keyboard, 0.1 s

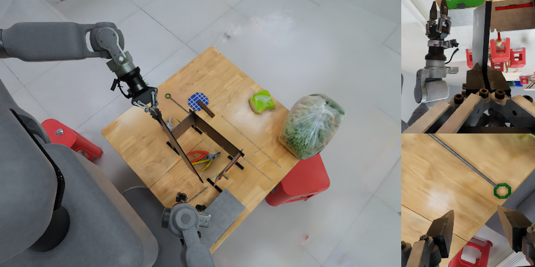R -90 1017 111, -14 95 27, -19 24 -95, 52. L -129 740 341, 48 63 -61, 79 -1 61, 4. Camera 1111, 0 93 38, 100 0 0

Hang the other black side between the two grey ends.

R> x1 L> d9 r5 s1 i3 e3 x4
